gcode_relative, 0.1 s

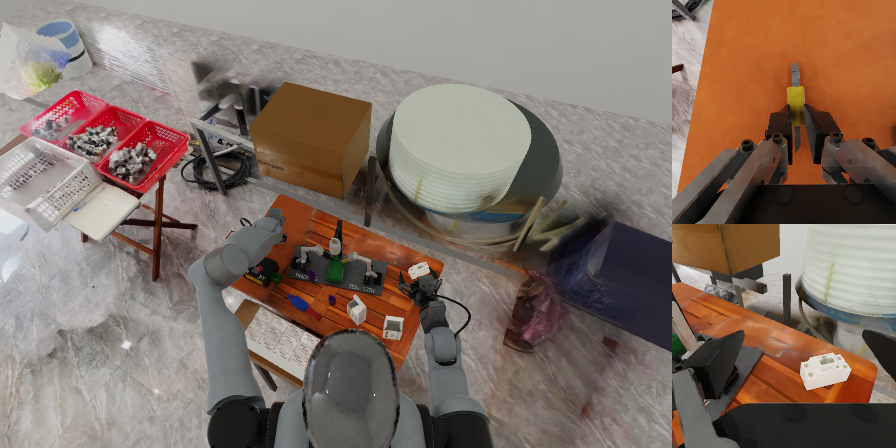R 542 -217 144, 95 14 -26, 15 -99 1, 98. L 743 285 18, 49 4 -87, -21 -97 -16, 14. Camera -110 4 1338, 57 3 -82, 3 -100 -2

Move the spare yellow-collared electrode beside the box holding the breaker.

T2 G91 G1 X-7.9 Y-4.7 Z21.0 A0.0 B-0.6 C0.5 S0.0
